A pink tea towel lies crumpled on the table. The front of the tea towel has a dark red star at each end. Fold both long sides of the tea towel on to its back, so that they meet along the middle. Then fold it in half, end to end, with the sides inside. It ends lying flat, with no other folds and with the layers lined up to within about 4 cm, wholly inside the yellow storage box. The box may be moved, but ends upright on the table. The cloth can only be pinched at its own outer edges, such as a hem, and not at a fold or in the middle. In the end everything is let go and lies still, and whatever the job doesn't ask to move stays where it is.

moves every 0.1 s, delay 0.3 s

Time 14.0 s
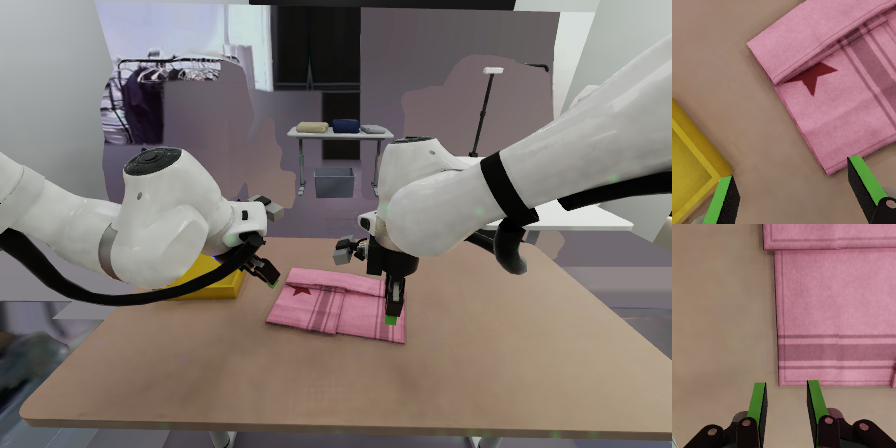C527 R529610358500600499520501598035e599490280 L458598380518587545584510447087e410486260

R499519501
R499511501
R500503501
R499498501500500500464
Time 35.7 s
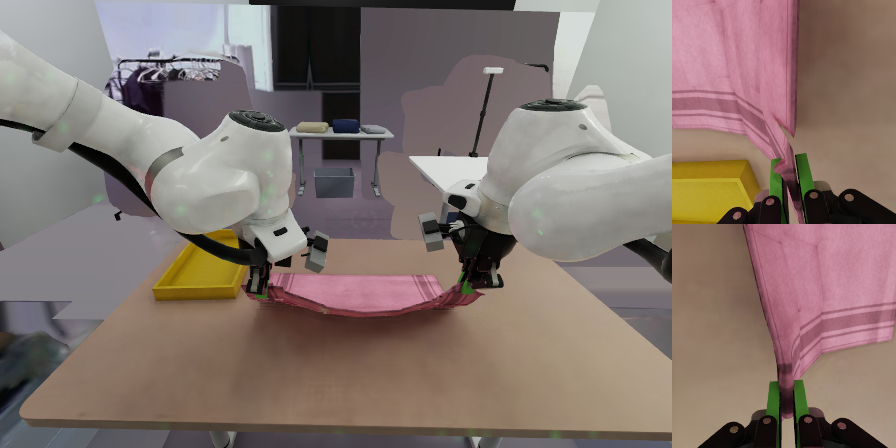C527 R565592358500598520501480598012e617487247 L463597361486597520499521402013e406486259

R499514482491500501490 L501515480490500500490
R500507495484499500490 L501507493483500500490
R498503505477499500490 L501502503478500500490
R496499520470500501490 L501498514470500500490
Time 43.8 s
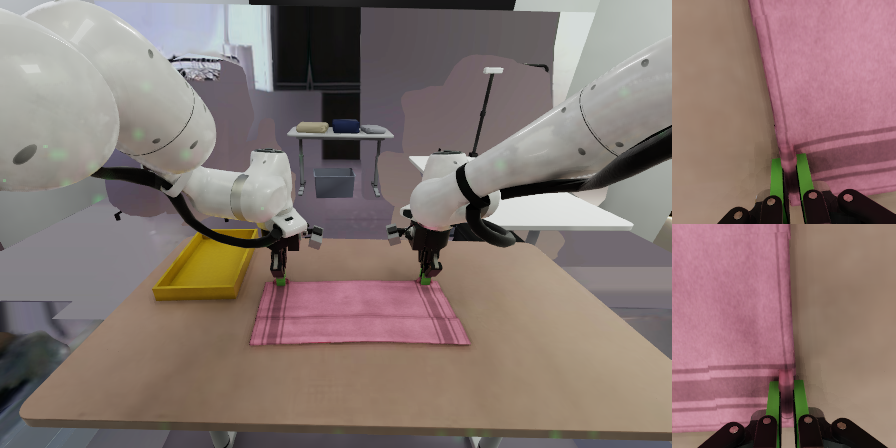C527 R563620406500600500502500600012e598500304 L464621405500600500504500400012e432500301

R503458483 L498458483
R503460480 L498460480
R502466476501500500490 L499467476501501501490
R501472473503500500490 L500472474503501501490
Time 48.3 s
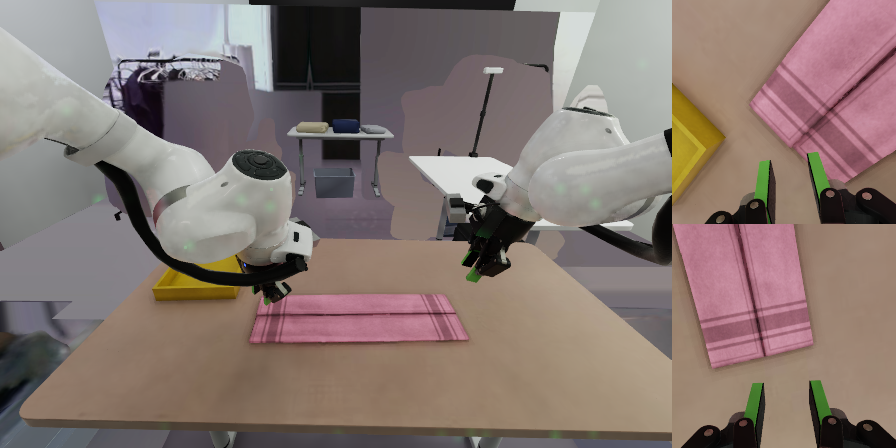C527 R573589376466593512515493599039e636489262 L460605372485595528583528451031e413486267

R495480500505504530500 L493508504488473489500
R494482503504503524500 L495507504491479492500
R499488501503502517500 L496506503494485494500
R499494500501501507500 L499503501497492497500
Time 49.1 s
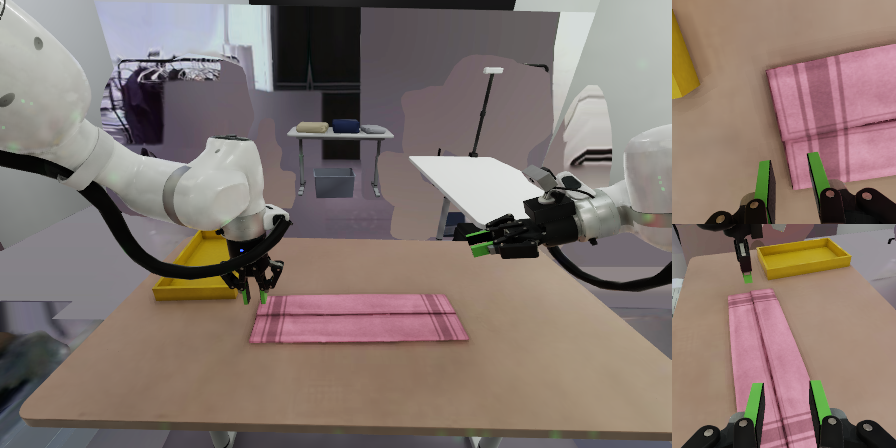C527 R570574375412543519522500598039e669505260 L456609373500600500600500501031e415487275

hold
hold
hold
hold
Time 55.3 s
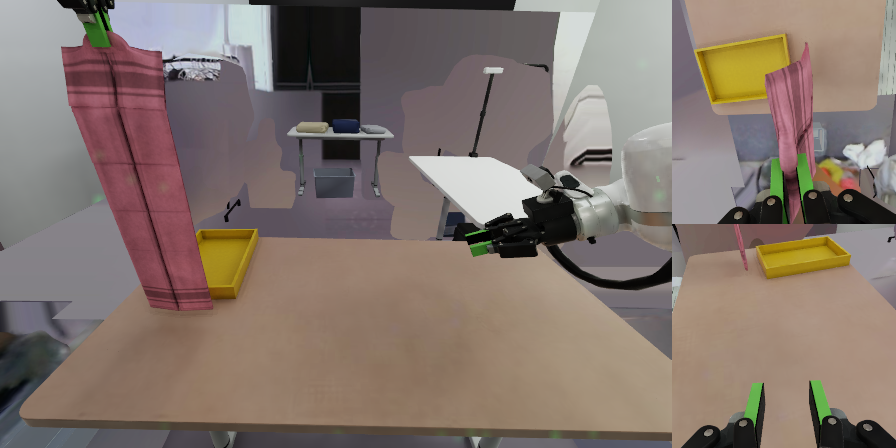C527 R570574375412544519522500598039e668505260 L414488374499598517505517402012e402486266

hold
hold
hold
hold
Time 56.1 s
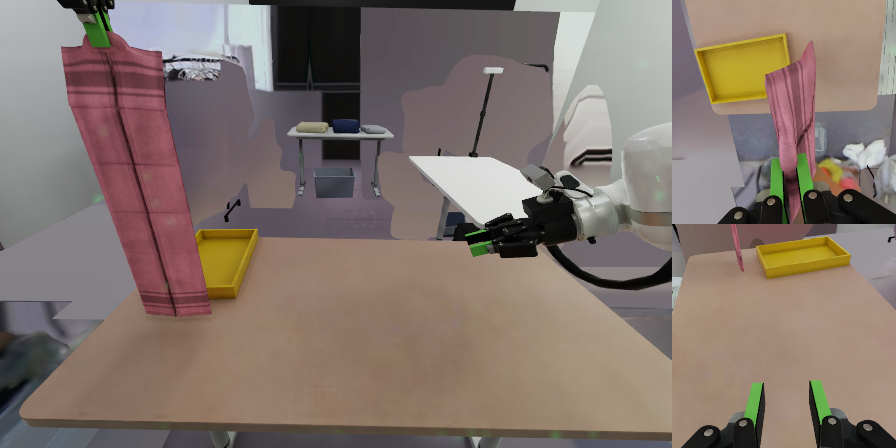C527 R570574375412544519522500598039e668505260 L414488374499598517505517402012e402486265

hold
hold
hold
hold
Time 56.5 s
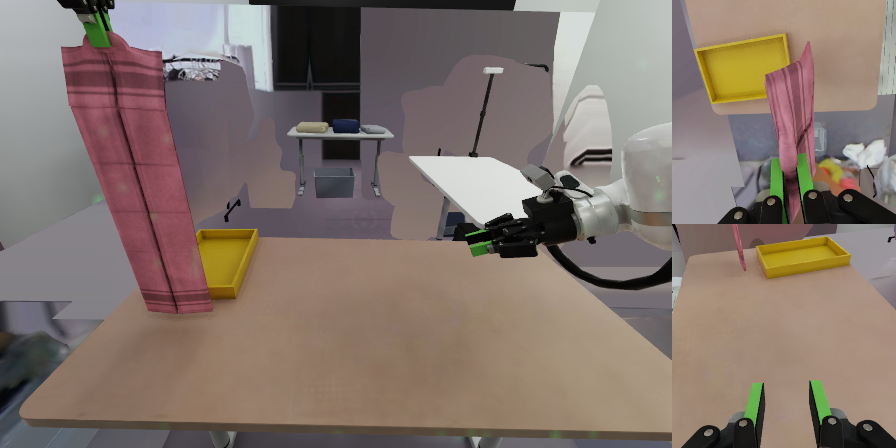C527 R570574375412544519522500598039e668505260 L414488374499598517505517402012e402486265

hold
L500500513
L500500525502500500490
L501501540503500500490
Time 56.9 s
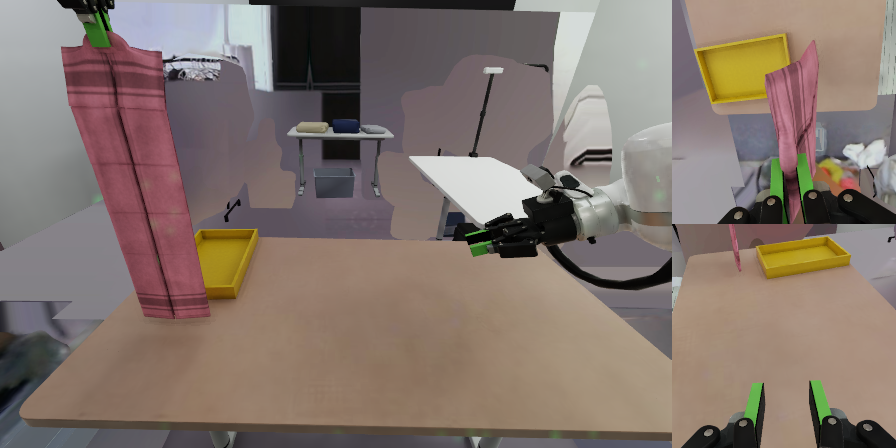C527 R570574375412544519522500598039e668505260 L414488374499598517505517402012e403486267

L502501545504500500490
L500502547504500500490
L500504547504500500490
L499511543503500499490
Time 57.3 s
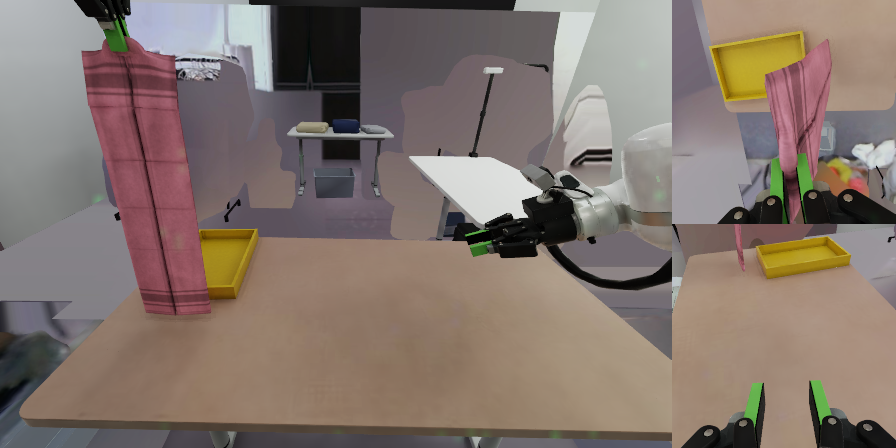C527 R570574375412544519522500598039e668505260 L414489388498598522505522403012e407487275

L498517541503501500490
L497523539503501500490
L498525538504500500490
L498527536503500499490
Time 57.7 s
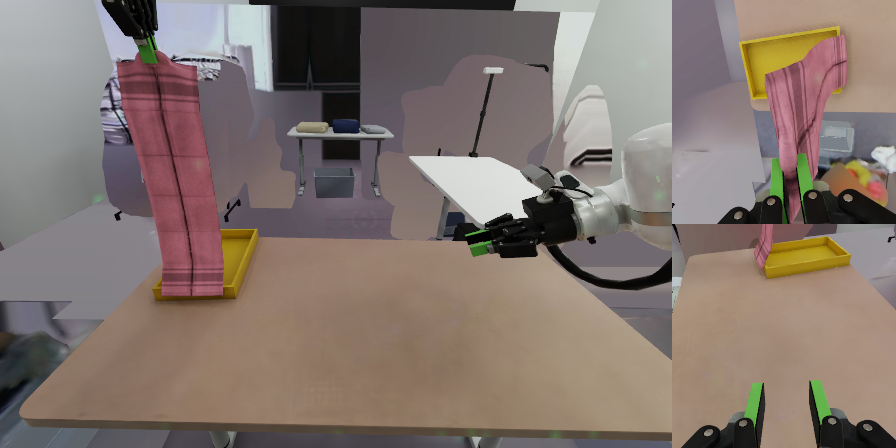C527 R570574375412544519522500598039e668505260 L413494407498596527505527404012e413490287

L498529535503501500490
L498530535503501500490
L499531534503500500490
L499531533503500500490
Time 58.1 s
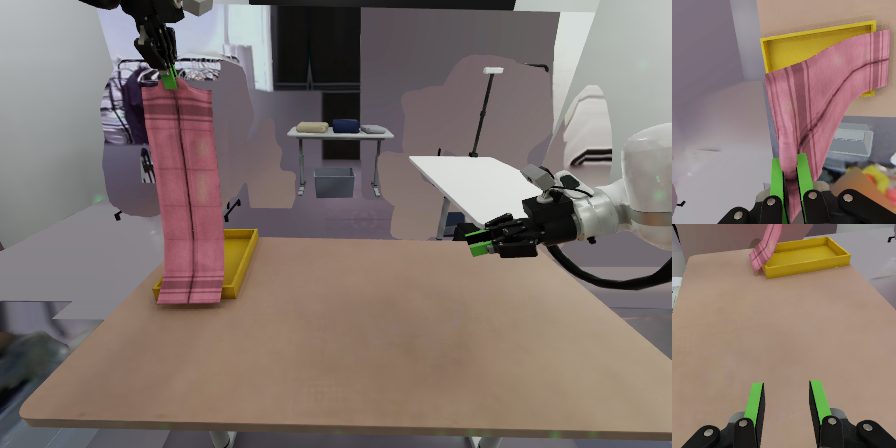C527 R570574375412544519522500598039e668505260 L412505422498595531505531405012e415492293

L499531533503501500490
L500532533504501499490
L499532532504500499490
L499532532503500500490
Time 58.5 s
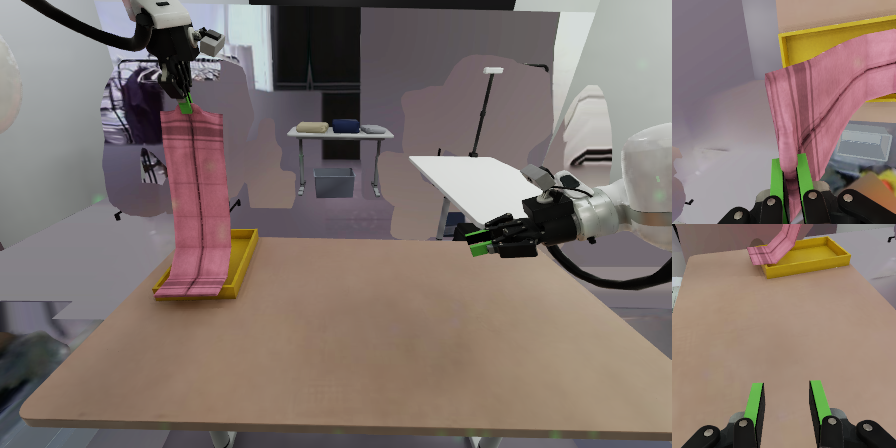C527 R570574375412544519522500598039e668505260 L412519436497594535505535407012e417495299

L499531533503501500490
L499528537503501500490
L498526538503500500490
L499524539503500500490
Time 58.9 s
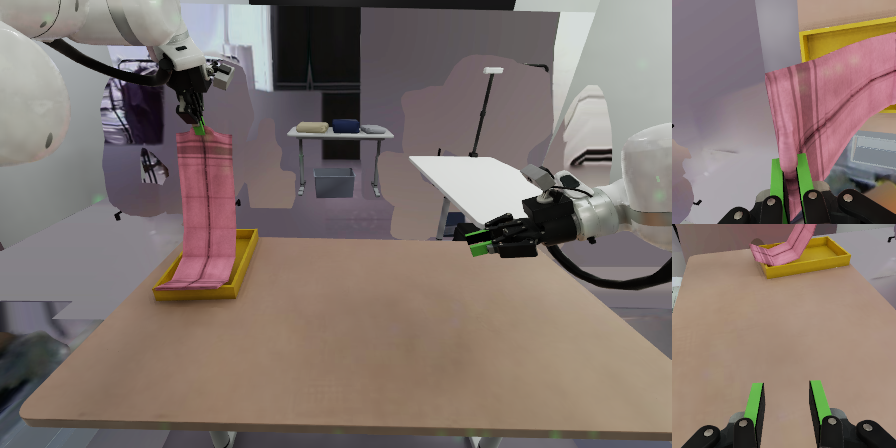C527 R570574375412544519522500598039e668505260 L411534450497592539505539408012e419500307

L500523540503501500490
L499518534503501500490
L500513529
L502504515
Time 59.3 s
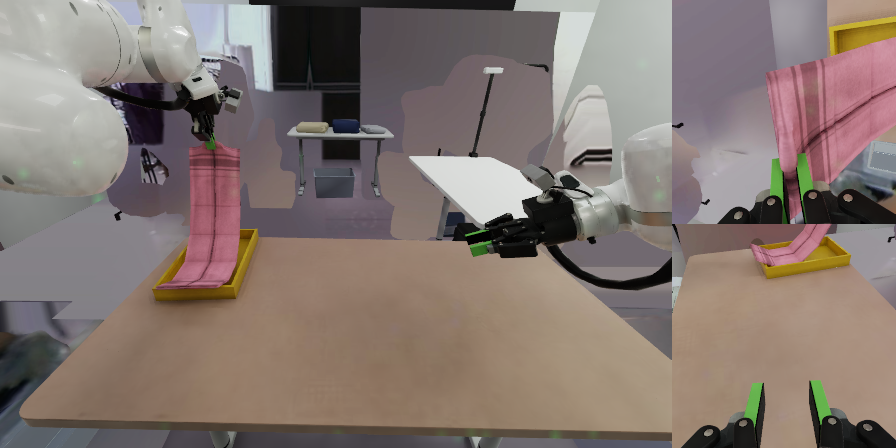C527 R570574375412544519522500598039e668505260 L410545465497590543505543410012e419510318

L502500505
L502498499
L503499499
L503501500
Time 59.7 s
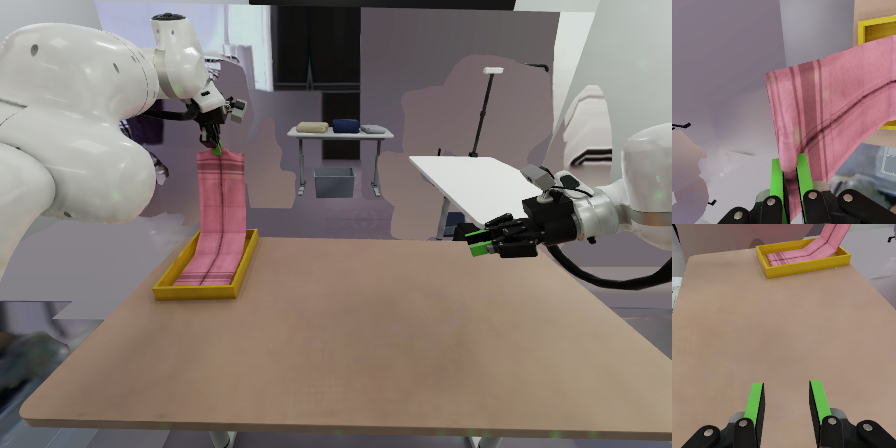C527 R570574375412544519522500598039e668505260 L409549473497589545505545411012e418519326

L502500500
hold
hold
hold
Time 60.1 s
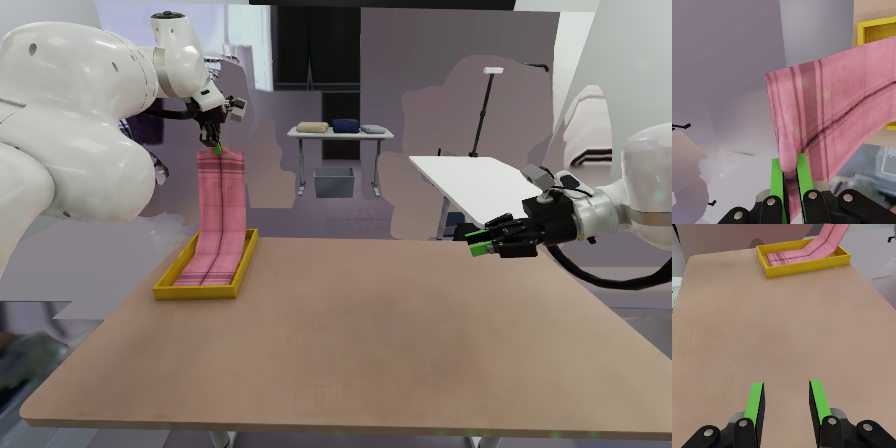C527 R570574375412544519522500598039e668505260 L410549473498589545505545411012e418519326

L501508491
L502516483
L503525469
L502528461
L502527454
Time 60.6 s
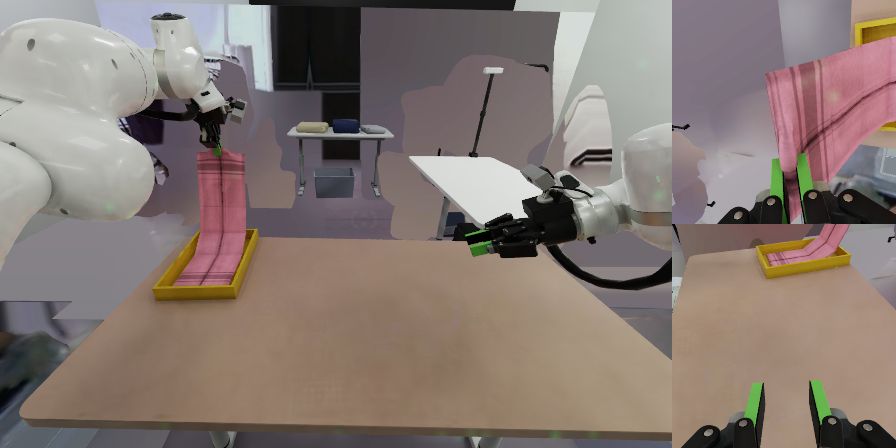C527 R570574375412544519522500598039e668505260 L410552470498590544505544411012e419514321

L503523453502500501490
L504517451
L504515451
L503515451
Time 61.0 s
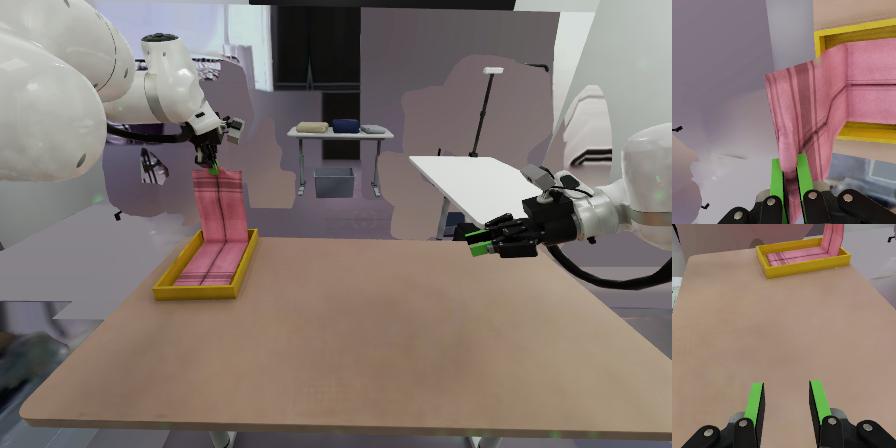C527 R570574375412544519522500598039e668505260 L411562453498589545505545411012e420500305

L504516452502500500490
L505523455
L504527457502500501490
L503532462502500501490
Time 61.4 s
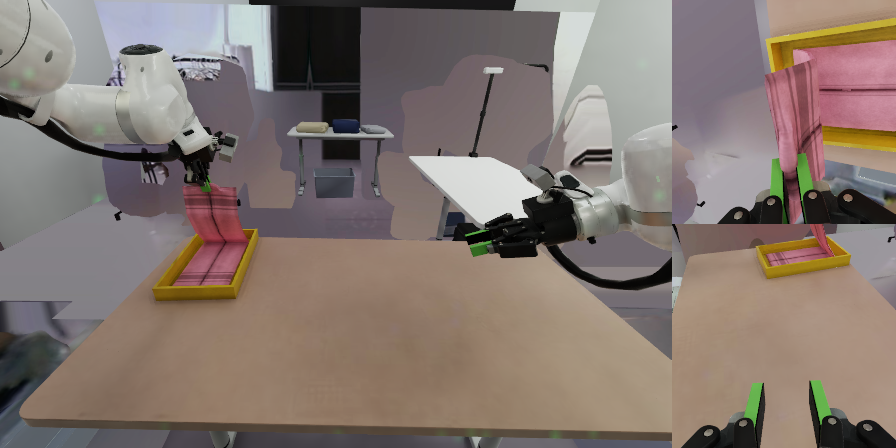C527 R570574375412544519522500598039e668505260 L411568433498589546505546411012e414490288

L505534465503501500490
L505537469503501500490
L504536472
L504535477502500501490
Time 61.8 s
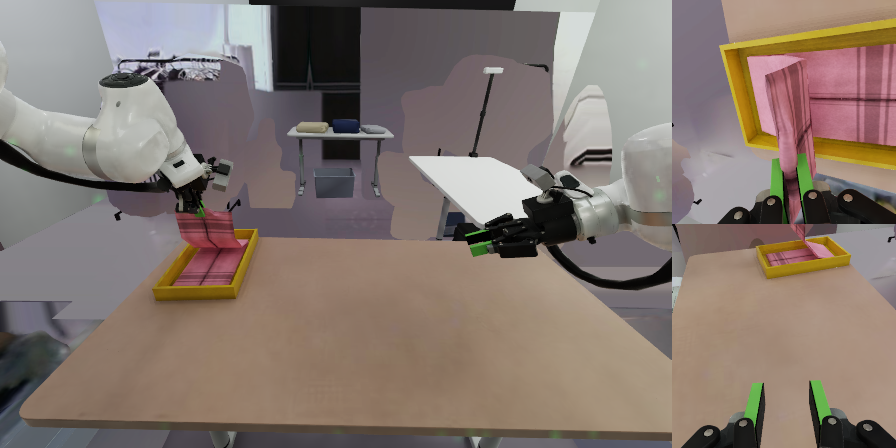C527 R570574375412544519522500598039e668505260 L412581417497588548505548412012e408487277

L503534480
L503531485502500500490
L504527489
L503514495501501500528
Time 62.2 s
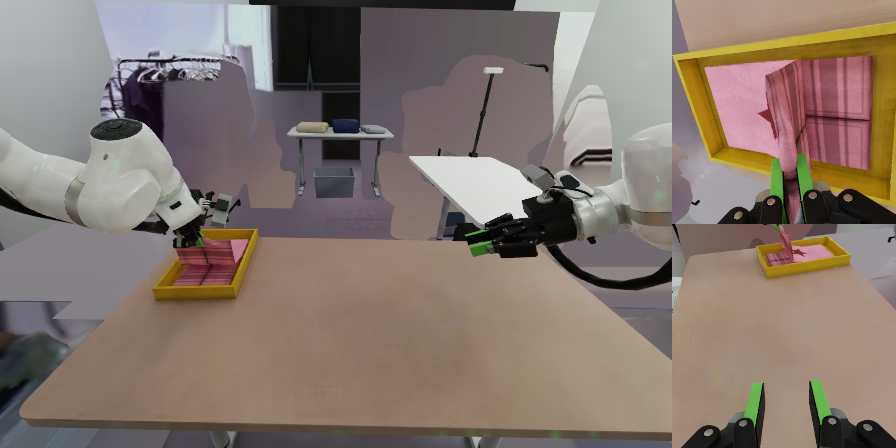C527 R570574375412544519522500598039e668505260 L413596407497587550505550414012e406487276

L502507496500501500528
L502500499500501500528
L502500499500501500525
L502500499500501500515
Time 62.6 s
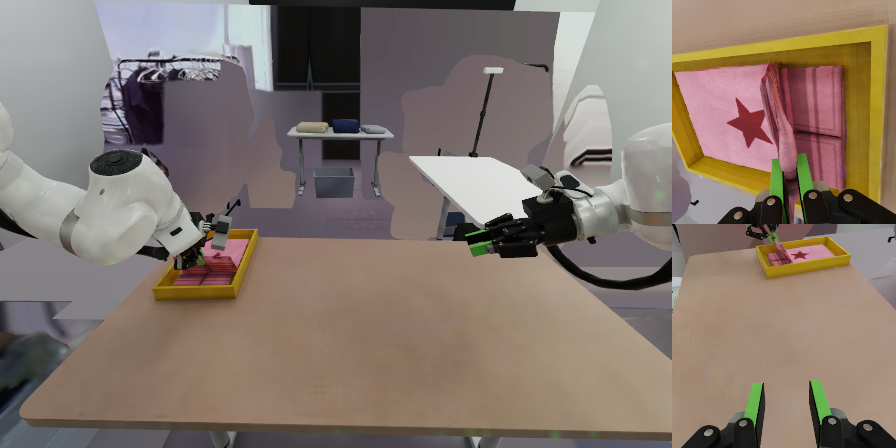C527 R570574375412544519522500598039e668505260 L413603404497586551505551414014e408487278

L503500499500500500505
L502500499
hold
hold
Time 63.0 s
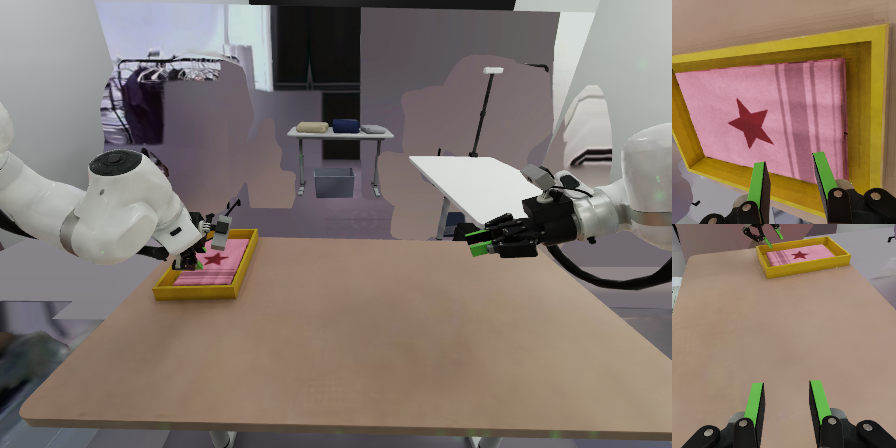C527 R570574375412544519522500598039e668505260 L413603404497586551505551414040e408487278

hold
hold
hold
hold
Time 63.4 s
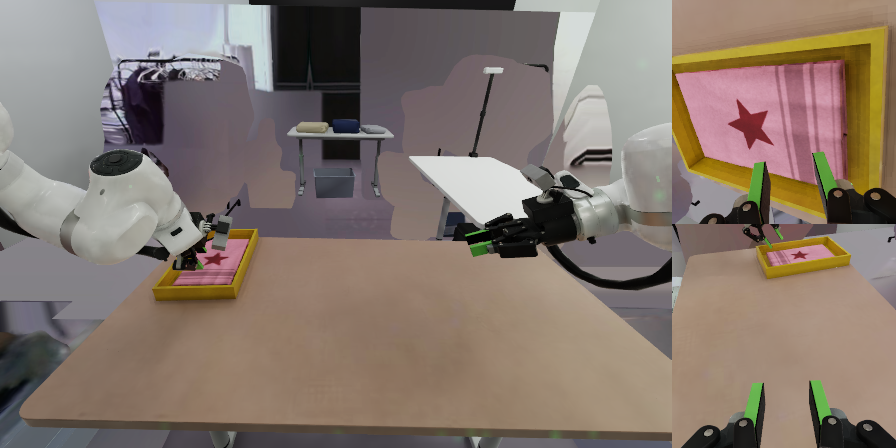C527 R570574375412544519522500598039e668505260 L413603404497586551505551414040e407487277

L501492495
L501484490
L499467486496500500500
L497457485493500500500
L500451493491501499540
L500454501490500499540
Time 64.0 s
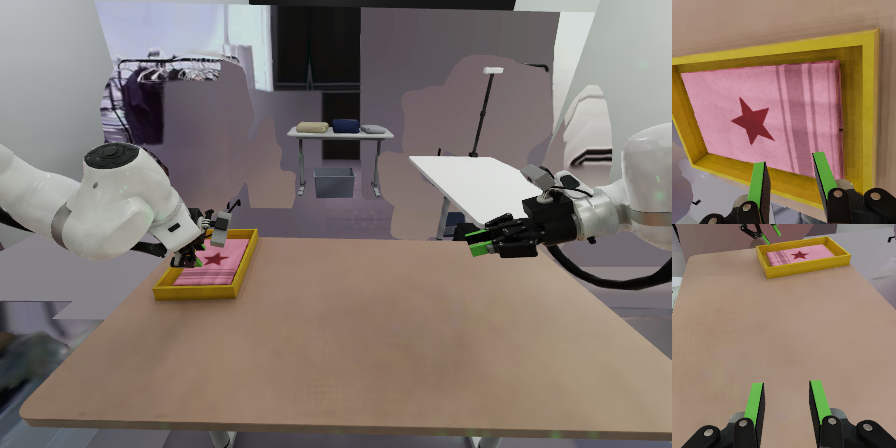C527 R570574375412544519522500598039e668505260 L413597401497587550505550414040e404487271

L501468507492500499540
L502476509495501499534
L501493505498501499524
L501500503499500500515
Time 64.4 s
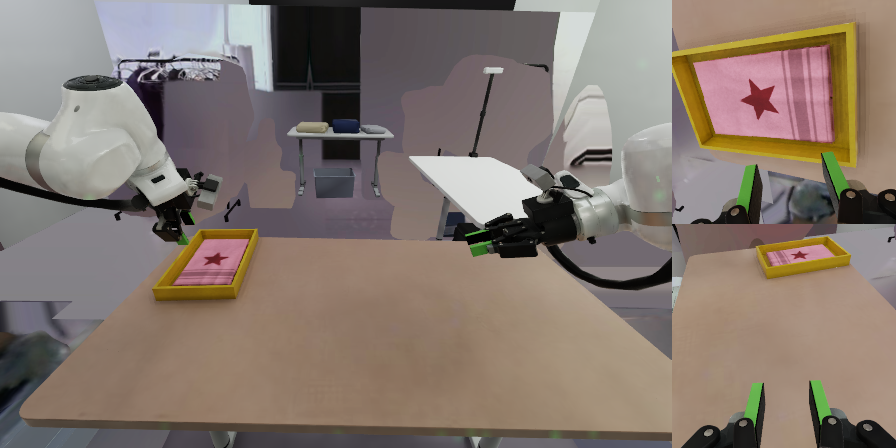C527 R570574375412544519522500598039e668505260 L412577400497592539505539408063e399486261

L502502501500500500505
L501501501
hold
hold
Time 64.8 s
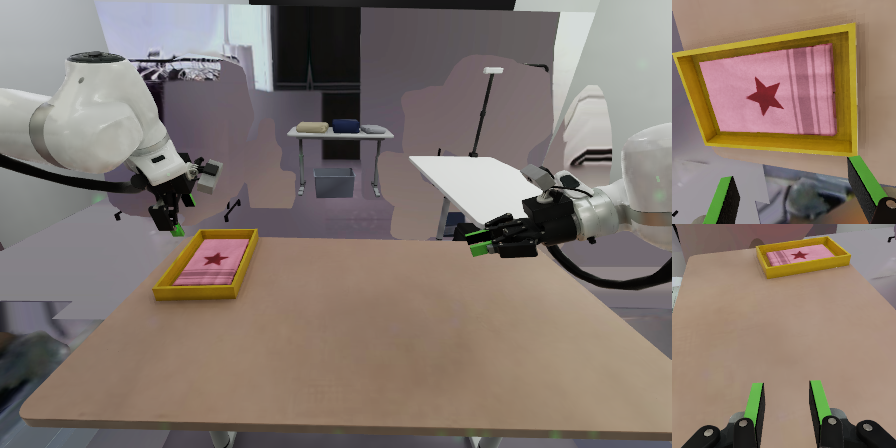C527 R570574375412544519522500598039e668505260 L413575400497593537505537407087e399486262

hold
hold
hold
hold
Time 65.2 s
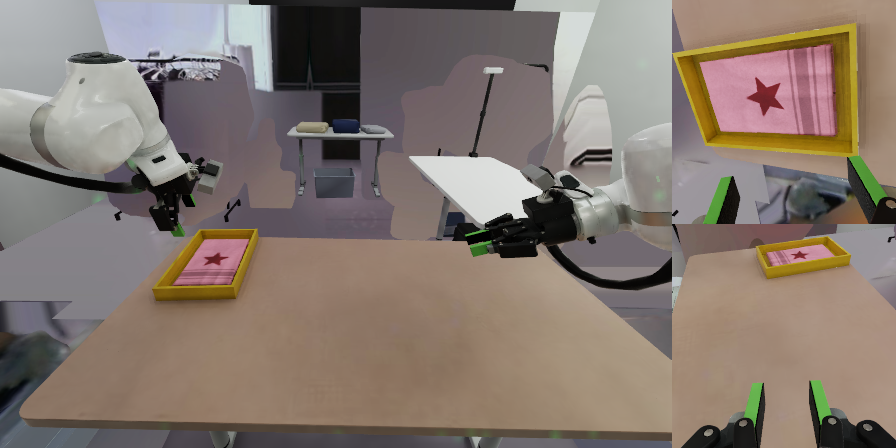C527 R570574375412544519522500598039e668505260 L413575401498593537505537407087e399486262

hold
hold
hold
hold
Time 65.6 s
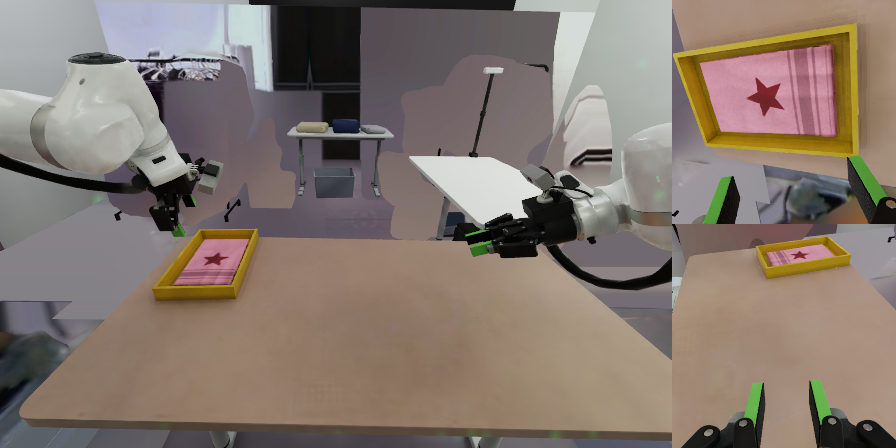C527 R570574375412544519522500598039e668505260 L413575401498593537505537407087e399486262

hold
hold
hold
hold
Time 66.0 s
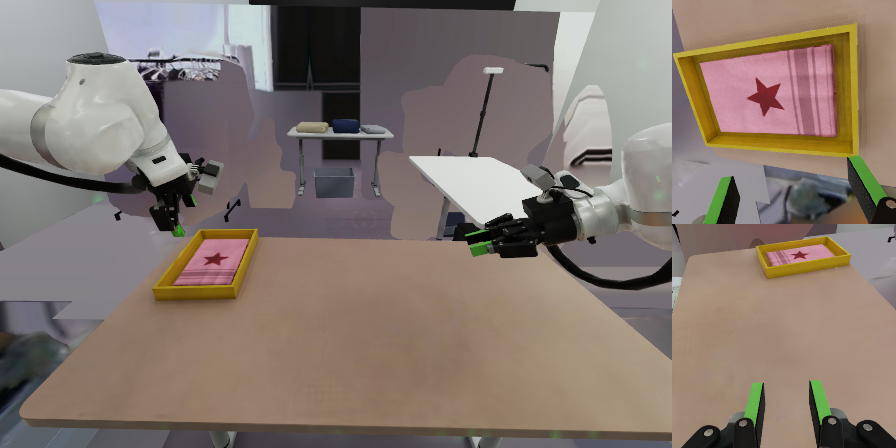C527 R570574375412544519522500598039e668505260 L413575401498593537505537407087e399486262

done
